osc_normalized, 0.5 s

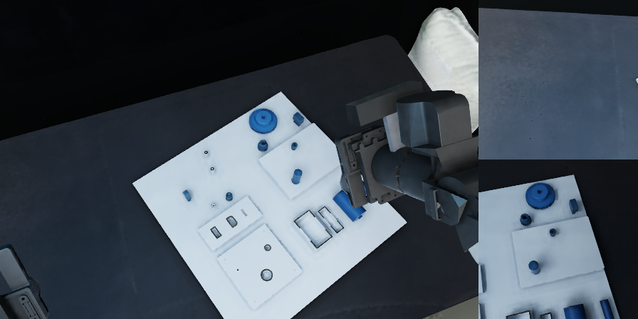R 319 -267 188, 64 1 -77, 3 -100 1, 53. L 330 250 207, 72 0 -69, 1 -100 2, 74. Camera 148 7 755, 42 -18 -89, -37 -93 1

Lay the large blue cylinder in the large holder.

[-0.170, -0.160, -0.241, -0.054, 0.349, 0.192, -0.44, 0.000, 0.000, 0.000, 0.000, 0.000, 0.000, -1.00]
